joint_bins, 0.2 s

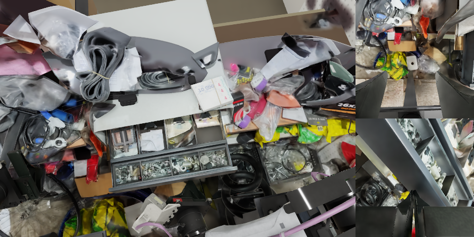R joints 99 103 53 -38 64 34, 104 -32 1203, 89 15 -44, 45 -52 72, 0. L joints 6 33 50 -59 7 3, 174 310 1345, 74 -5 -67, -2 -100 5, 68. Camera 1 -9 1916, 37 -4 -93, -19 -98 -4

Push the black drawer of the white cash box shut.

110 123 117 174 130 86 0 128 128 128 128 128 128 201
